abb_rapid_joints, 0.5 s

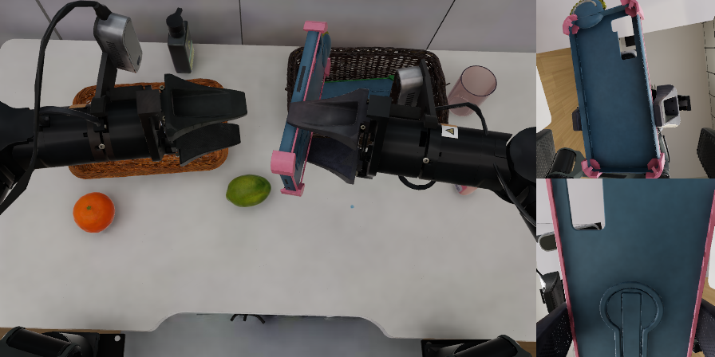R joints 19 68 -61 82 58 -2, 226 -36 448, 19 97 -12, 3 -12 -99, 80. L joints -14 72 -63 -87 66 13, 229 38 467, 16 -98 -7, -19 -10 98, 100. Camera 3 1 907, 35 0 -94, 2 -100 1
T_ROB_R: MoveAbsJ [19.3,68.1,-60.5,82.0,58.3,-2.2], vmax, fine, tool0;
T_ROB_R: g_MoveTo 79.9;
T_ROB_L: MoveAbsJ [-13.8,71.6,-63.0,-87.2,66.1,13.3], vmax, fine, tool0;
T_ROB_L: g_MoveTo 99.6;

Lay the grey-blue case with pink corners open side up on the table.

T_ROB_R: MoveAbsJ [23.6,64.2,-57.2,87.8,57.0,-9.8], vmax, fine, tool0;
T_ROB_R: g_MoveTo 39.1;
T_ROB_L: MoveAbsJ [-14.8,73.1,-63.9,-91.9,66.7,14.7], vmax, fine, tool0;
